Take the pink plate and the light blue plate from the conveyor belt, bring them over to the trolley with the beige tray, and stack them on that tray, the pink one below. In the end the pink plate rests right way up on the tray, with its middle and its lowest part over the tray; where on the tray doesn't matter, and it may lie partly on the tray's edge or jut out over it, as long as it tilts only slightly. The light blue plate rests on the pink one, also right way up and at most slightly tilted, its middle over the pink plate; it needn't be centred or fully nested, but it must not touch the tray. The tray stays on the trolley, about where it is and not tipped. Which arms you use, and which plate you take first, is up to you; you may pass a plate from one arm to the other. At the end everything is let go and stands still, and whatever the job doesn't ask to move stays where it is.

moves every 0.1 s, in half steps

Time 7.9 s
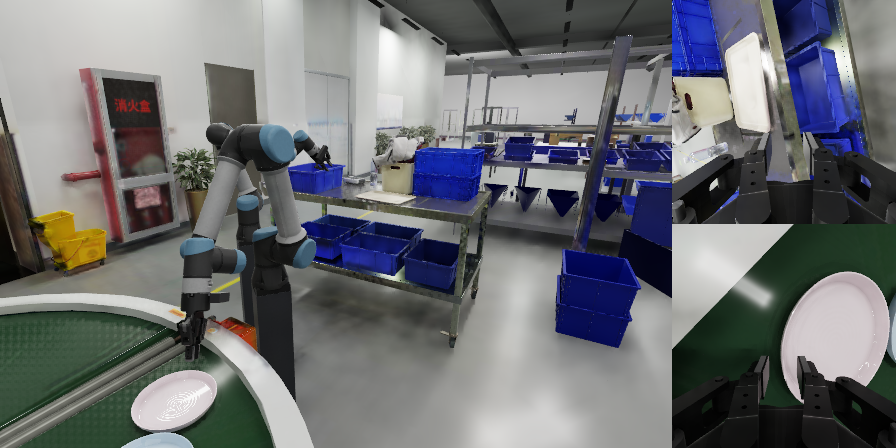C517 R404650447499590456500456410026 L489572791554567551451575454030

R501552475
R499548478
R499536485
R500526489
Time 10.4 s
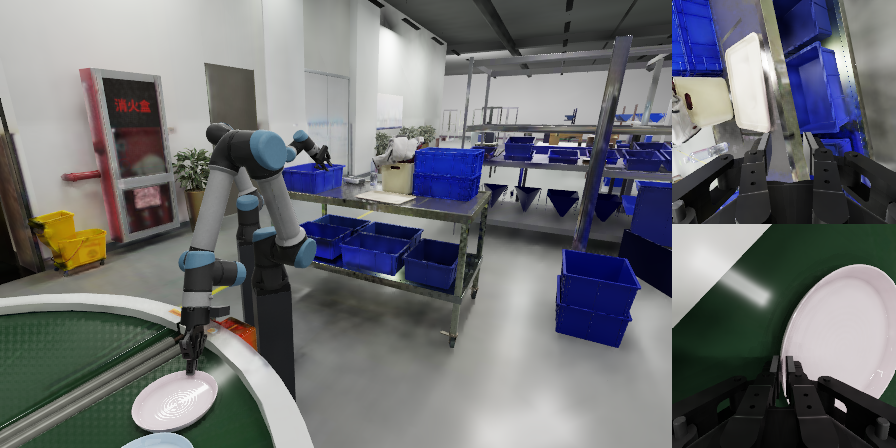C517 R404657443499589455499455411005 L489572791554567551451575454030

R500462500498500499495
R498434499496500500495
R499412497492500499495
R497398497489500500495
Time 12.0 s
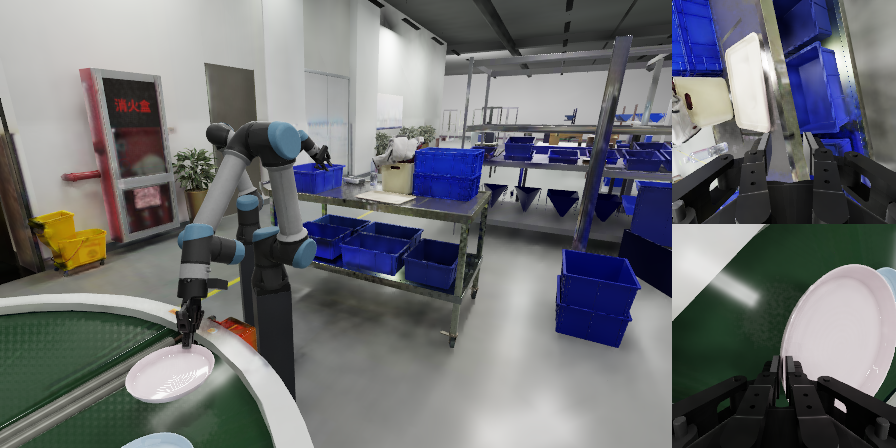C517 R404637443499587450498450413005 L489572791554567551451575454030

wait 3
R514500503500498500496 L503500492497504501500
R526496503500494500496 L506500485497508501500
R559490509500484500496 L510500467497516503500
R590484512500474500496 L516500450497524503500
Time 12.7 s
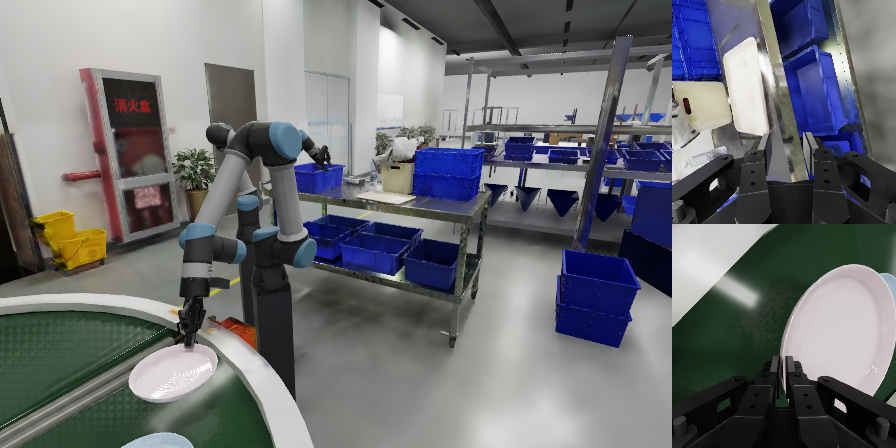C517 R407636443500586450500450414005 L490572789555568549449574455030

R633474521500462500496 L523500425496536505500
R664468528500452500496 L531500403496544505500
R690462540500444500496 L537502382495554507500
R705460550503440499496 L543504365497562509500
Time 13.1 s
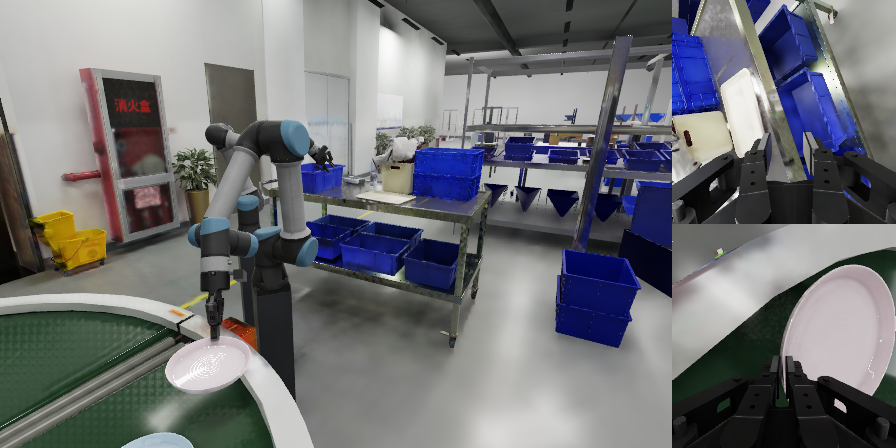C517 R424632446509586450516449415005 L494572779561570538441572463030

R712458561503438499496 L545506355496568511500
R713458570503436499496 L545506348496570511500
R710458584500436500496 L546506344496572511500
R707458593500434500496 L547508343498572512500
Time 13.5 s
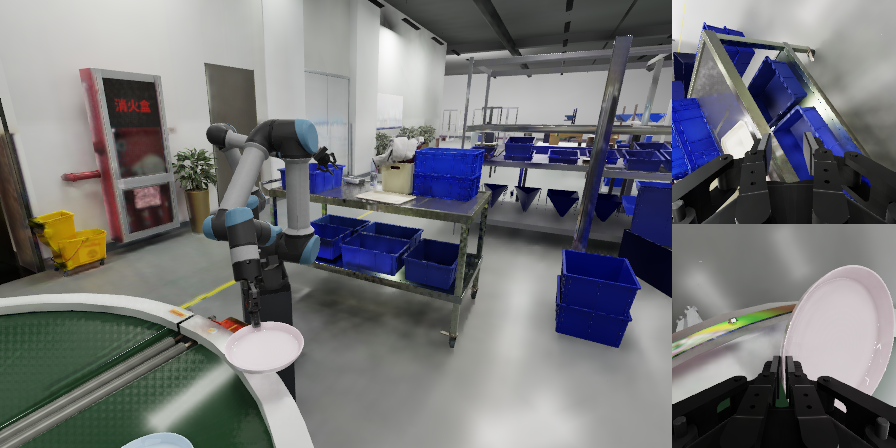C517 R450627453522586455538450422005 L499573761566573518429568481030

R703460604500434500496 L547510343498572512500
R697462613501434498496 L547512343500572513500
R691464623501434498496 L547514343500572513500
R686464632501436498496 L546516344500572513500
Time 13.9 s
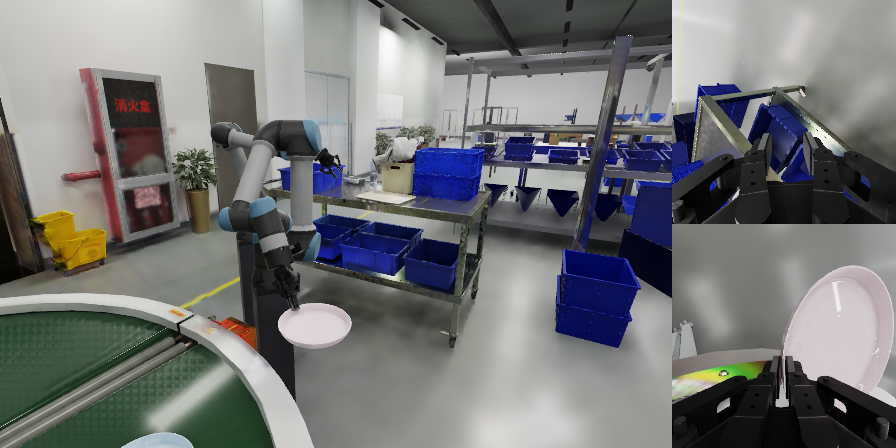C517 R474622465534586462557449436005 L505575742564577498423564503030

R680466643500436500496 L546520344502572511500
R673466651500434500496 L546522344502572511500
R665468661502434501496 L546524344504572512500
R658470669502434501496 L546526346504572512500
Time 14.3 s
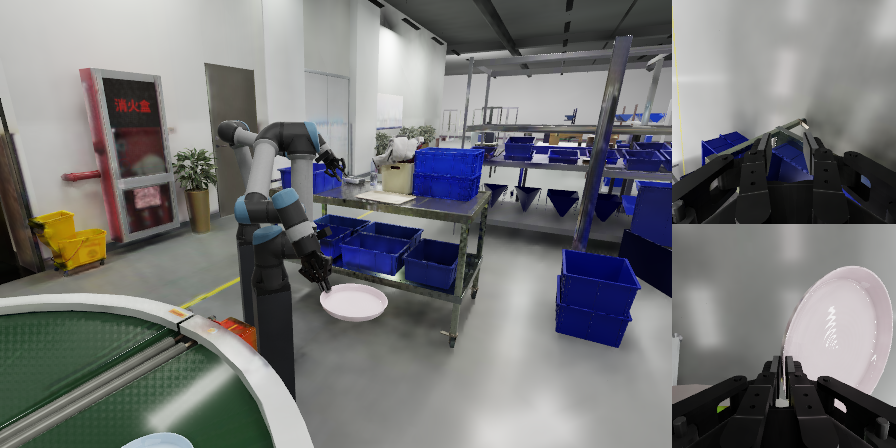C517 R495617482542586472573449454005 L510578723556580480424560527030

R648472678503434499496 L546528346505572510500
R639474683503434499496 L546530346507570511500
R628476690501434498496 L546532346507570509500
R620476695500434500496 L545534348507570509500
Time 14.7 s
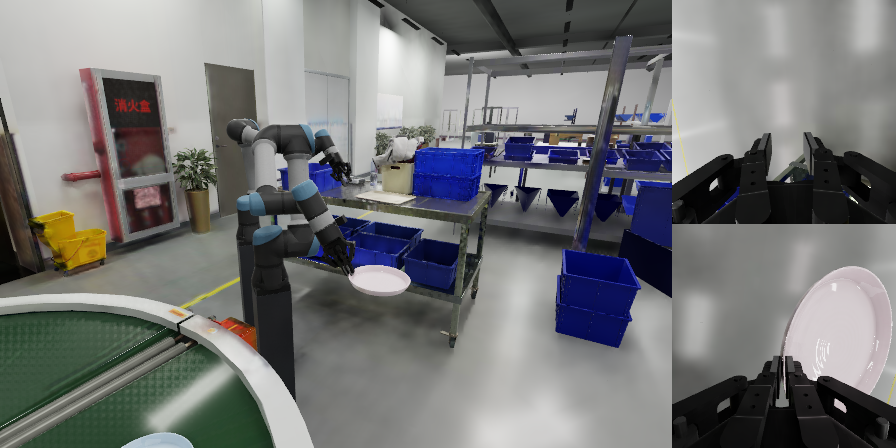C517 R512613503549586485582449475005 L516582705545583467433556550030

R609478702500434500496 L545536348507570509500
R601480707500434500496 L545538348509570510500
R588482713502434501496 L542538356510568508500
R578484718502434501496 L540536361508564507500
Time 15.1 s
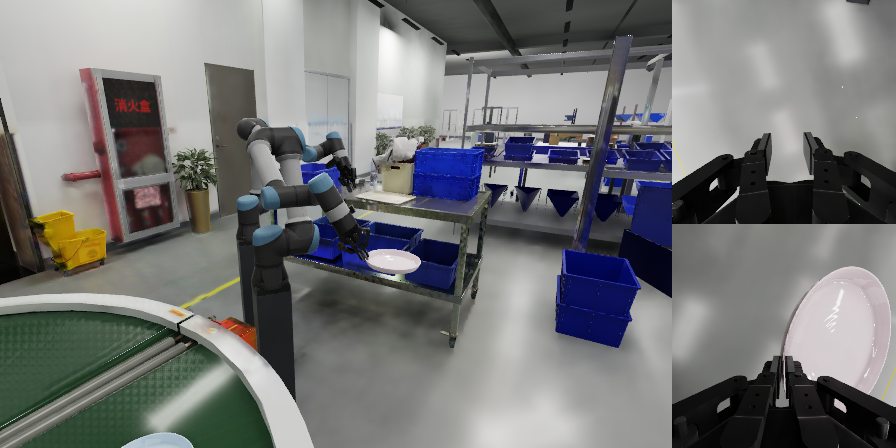C517 R525610528551586499586449499005 L521586687531586459448551569030

R565486722502434501496 L536532379509556505500
R557486723502434501496 L530528394507550505500
R543486725501434498496 L524522417505538504500
R532486727501434498496 L519518437504530501500
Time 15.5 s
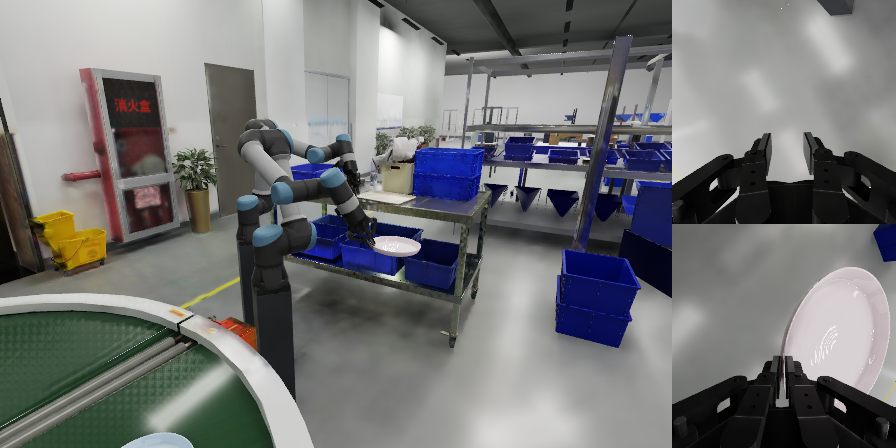C517 R533609554549586513583449522005 L525590674520588456463548580030

R518486728501434498496 L513512460502518501500
R505488730500434500496 L507506475502512501500
R491490729502434501496 L505504487502506501500
R480490729502434501496 L503502492
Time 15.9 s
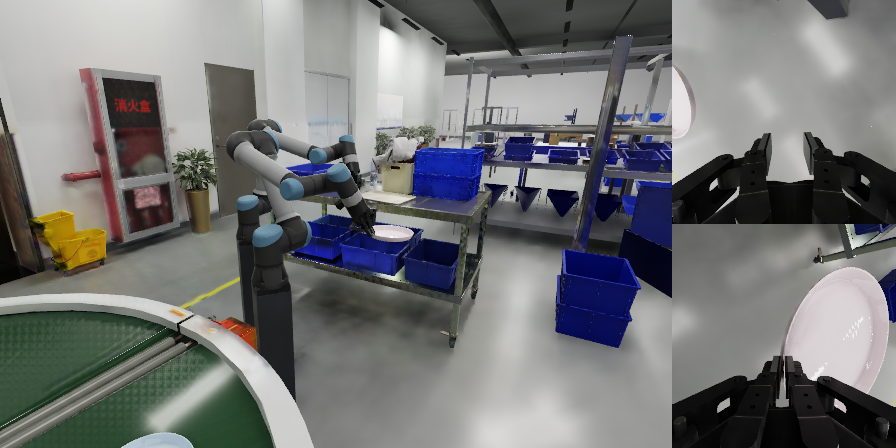C517 R534607581544586526574449544005 L525591671517588456468547582030

R467490724502434501496 L502500494
R455490720500434500496 L501500496
R450492699500440500496
R447492679500446500496
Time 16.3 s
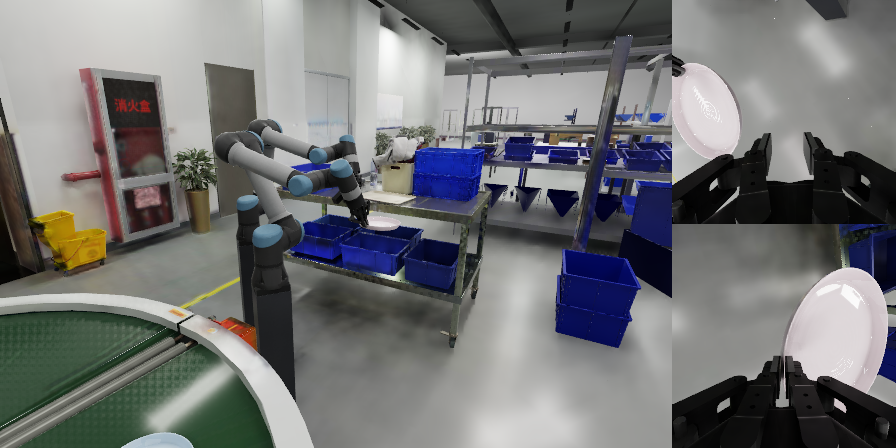C517 R531606605537586536561449560005 L526591670516588456468547582030

R453494640500458500496
R461496607500468500496
R473496569500478500496
R482498542500486500496
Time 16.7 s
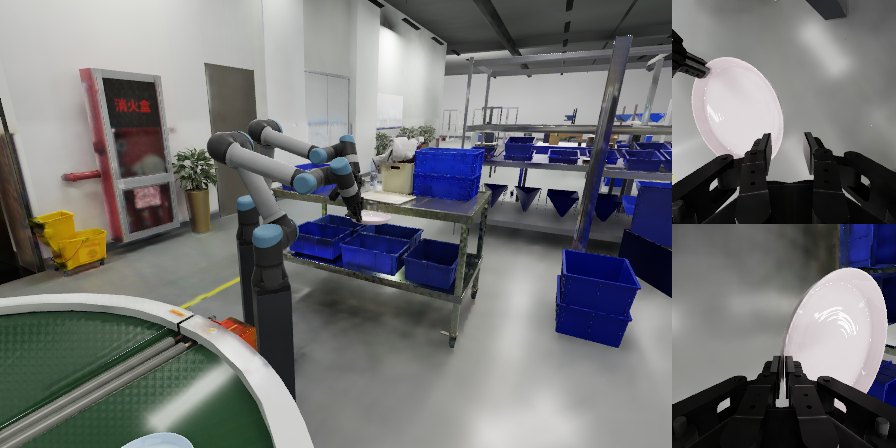C517 R525606622530586542550449570005 L526591670516588456468547583030

R490498522500492500496
R496500511
R498500506
R499500504
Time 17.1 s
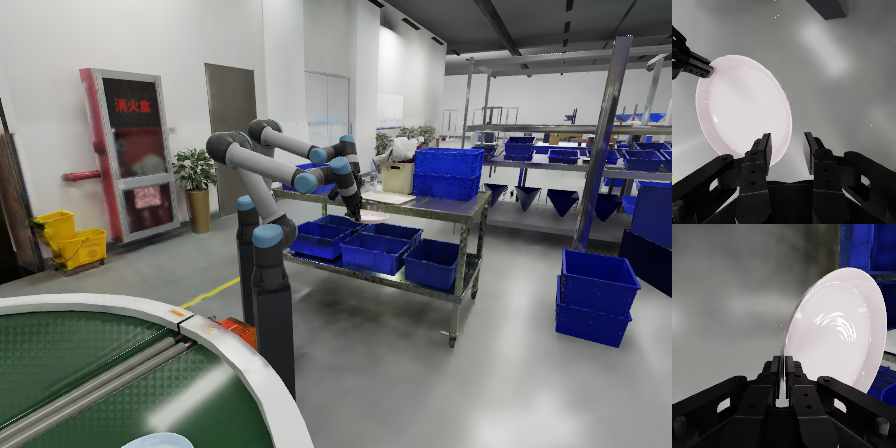C517 R524605623529586542548449571005 L526591670516588456468547583030

hold
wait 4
L501506498
L503512497497500501500
L505530493494500500500
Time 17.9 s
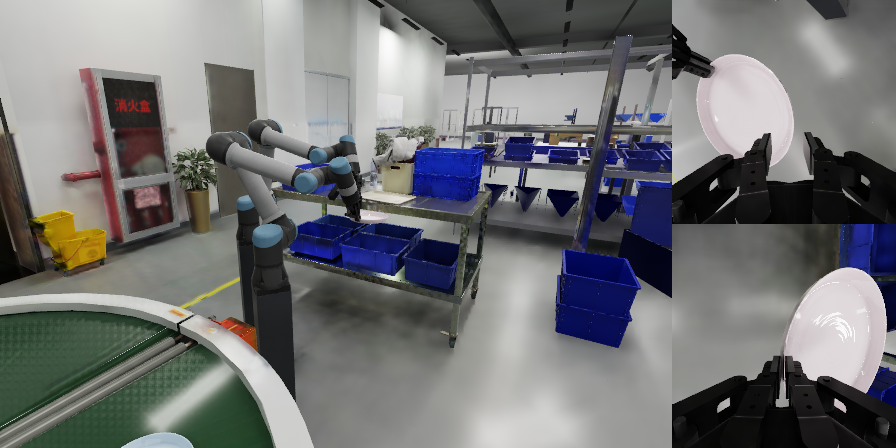C517 R524605624529586543548449571005 L526591670517588456469547583030

L507546488491500501500
L509564480491500501500
L512578474491500501500
L513580471491500501500
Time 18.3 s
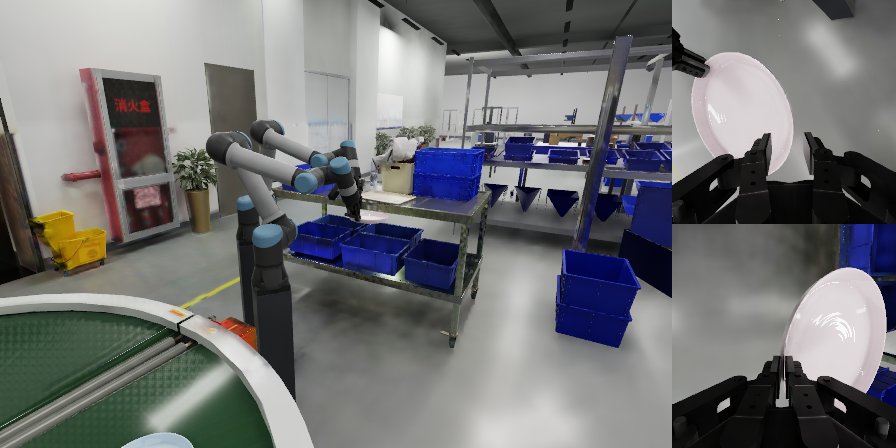C517 R524605624529586543548449571005 L527597668517587453469550581030

L512580468493500502500
L510570472
L508558473
L506544479
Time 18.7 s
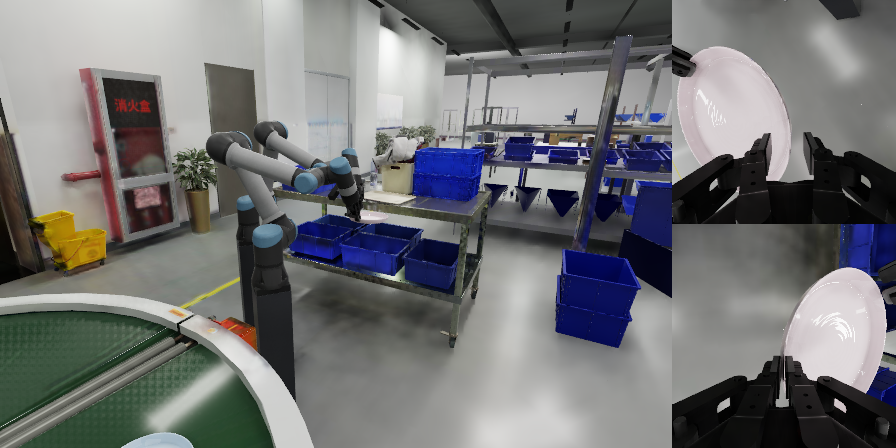C517 R524605624529586543548449571005 L529606665517585451468552579030

L504532482
L502522488
L501516492
L500510496500500500470
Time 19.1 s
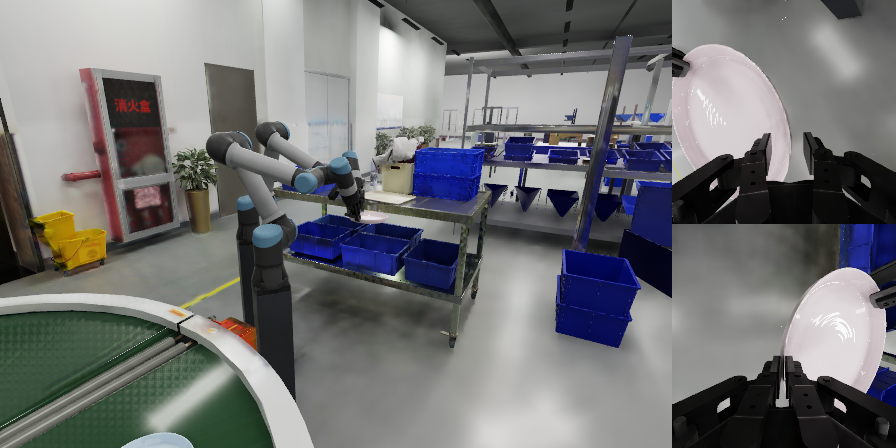C517 R524605624529586543548449571005 L529608663517585451468552579030

L500508496500500500470
L499506497500500500470
L499504497
L499504497499500502478
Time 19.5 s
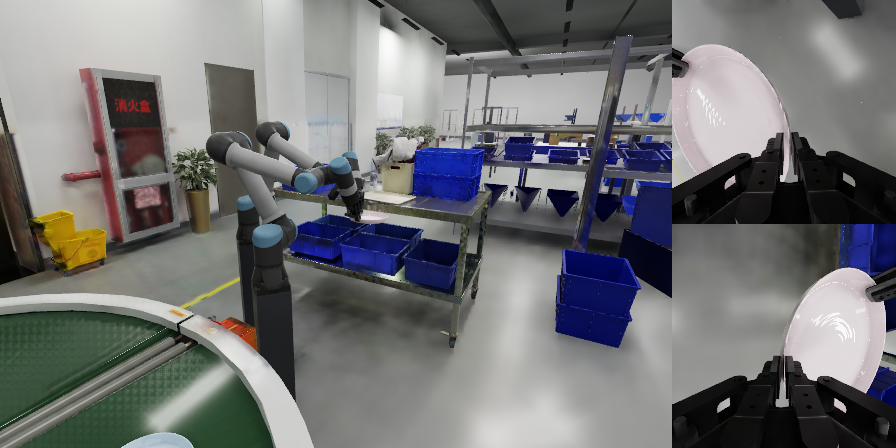C517 R524605624529586543548449571005 L529609663517585451468552579006

L498504499499500502492
L499502497499500502495
L499500497500500500495
L498498499500500500495
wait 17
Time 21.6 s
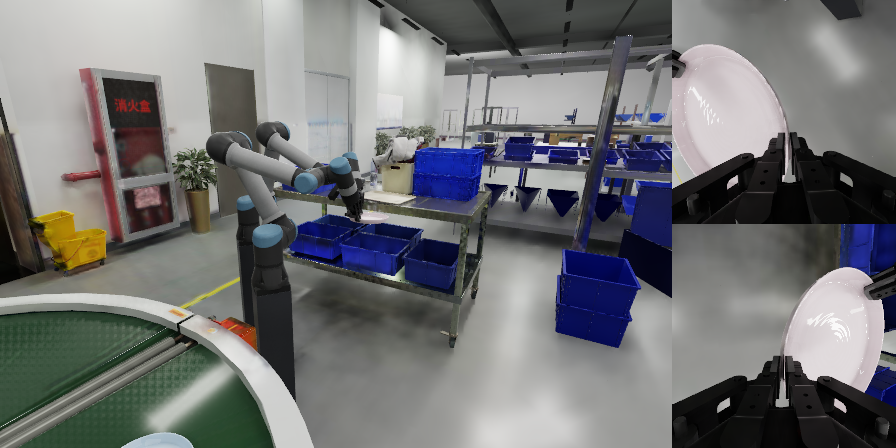C517 R524605624529586542548449571005 L529609663516585451468552579005

R499500502502500501514
R499500502502500501513
R498498499502500501522
R498494499500500500522
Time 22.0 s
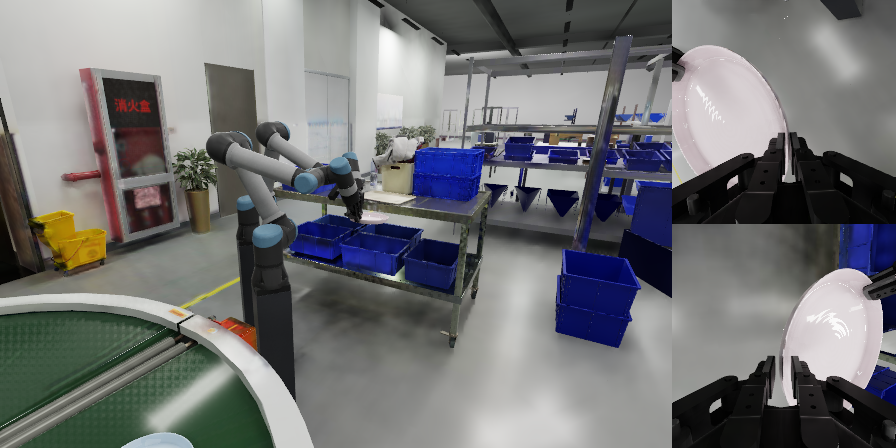C517 R524605624529586543548448571017 L529609663516585451468552579004

R493482491500500500511
R492470482500502500508
R494462453500508500500
R499456427500514500500
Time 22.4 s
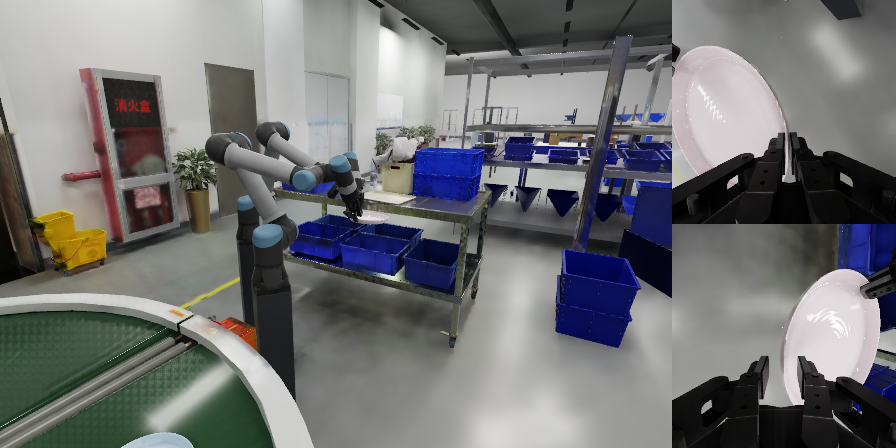C517 R524603621529586543549448570026 L529609663516585451468552579004

R510462385498524499500 L504498518500496500496
R521470350498534499500 L507496534500492500496
R528486314498546499500 L514494571502482501496
R534500287497554501500 L522492604502472501496
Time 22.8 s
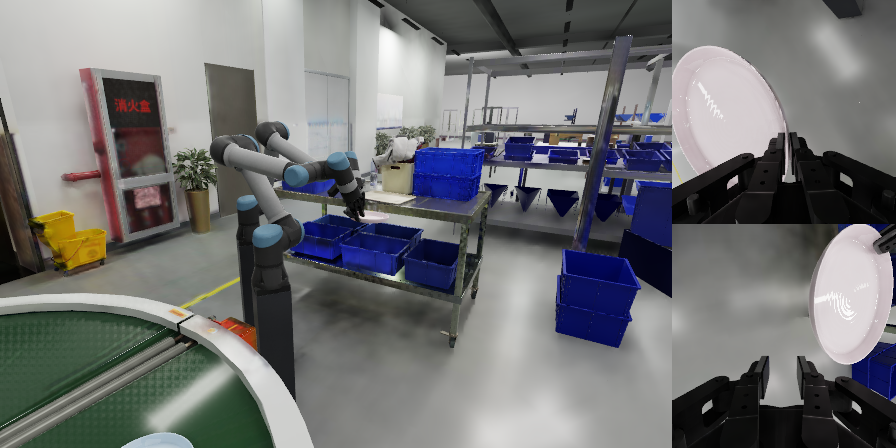C517 R526599605534586538558449563026 L529609667518585451466552578004

R527510269497560501500 L530488645502462501496
R521516256497564501500 L535486677502452501496
R508520252499564502500 L537484701502448501496
R499522248499566502500 L540484715503444499496
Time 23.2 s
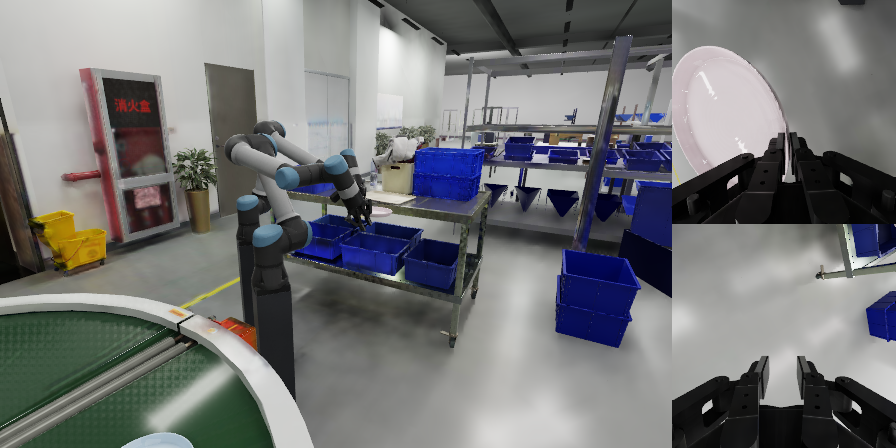C517 R529601576543586528572449547026 L533607686526586456452551571004

R484524247499566502500 L540484721503442499496
R475526248499566504500 L541486726503442499496
R463528248499566504500 L540488728502440501496
R456528249499566504500 L542488728502440501496
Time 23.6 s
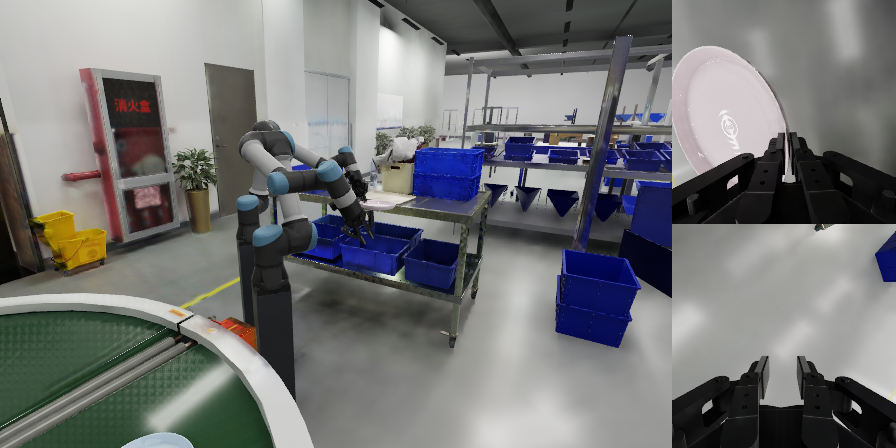C517 R528604546548587515583450525026 L538605712535586464436550558004

R444528252499566504500 L542490728502440501496
R435528253499566502500 L544494729504440501496
R425530257499566502500 L544498729504440501496
R416530258499566502500 L544500729504440501496
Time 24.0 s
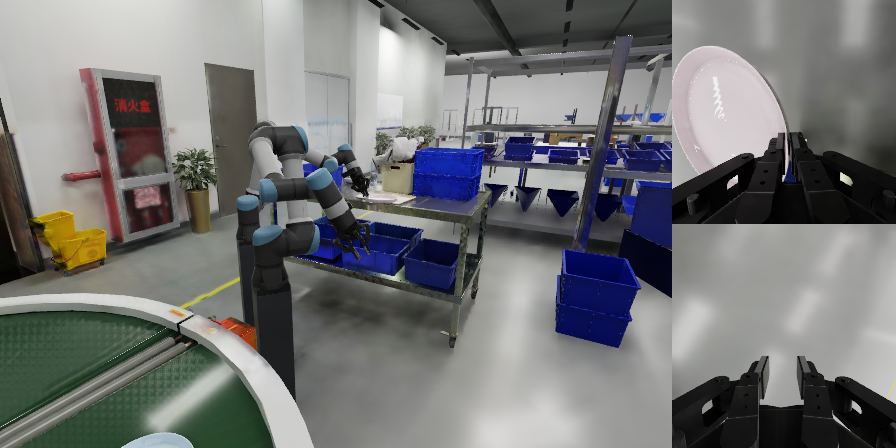C517 R521607517549587501587451501026 L543604740543587475423550541004

R406532263499566502500 L544504729504440501496
R398534267499566504500 L541508730502440501496
R385536273499566504500 L541512730502440501496
R378536276500566504500 L541514730501440503496
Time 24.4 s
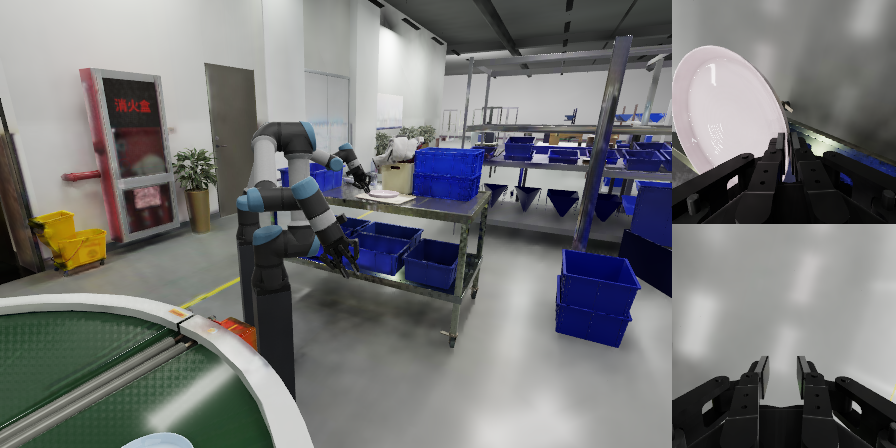C517 R509611489547588488585452478026 L548604767547587487415549521004

R367538283501566503500 L541518730501442503496
R358538288501566503500 L541520730501442503496
R349540297501566503500 L541524730501442503496
R340540303501566503500 L539526730501440503496
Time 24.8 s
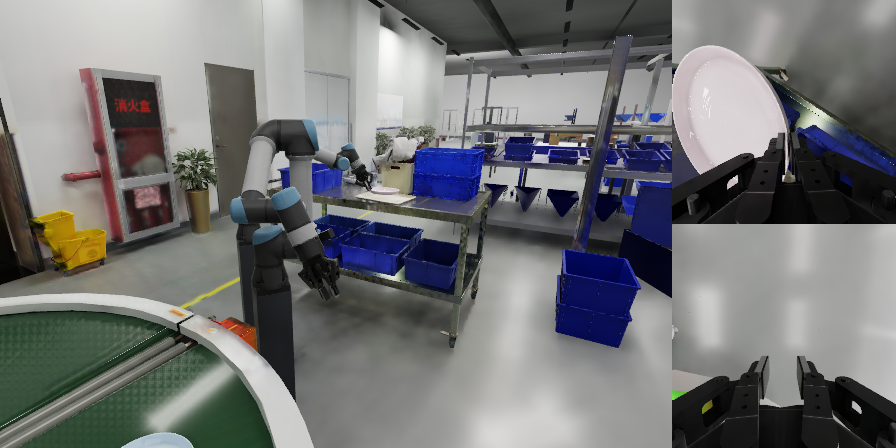C517 R493615463541588476576453455026 L553606794548588499412548500004

R330542312501566503500 L539530730501440503496
R324544318501566503500 L539532730501440503496
R316544328501566503500 L537536729501440503496
R309546334501564503500 L537538729501442503496
